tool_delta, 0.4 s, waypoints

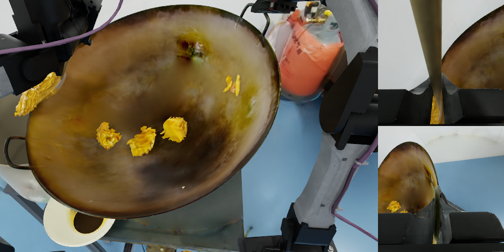R 184 322 663, -56 41 72, 83 34 45, 8. L -221 297 551, 1 8 100, 87 49 -4, 12. Camera 1418, 3 77 64, 100 -4 0

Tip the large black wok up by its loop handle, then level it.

R491495506503497501492 L530387502516494472488
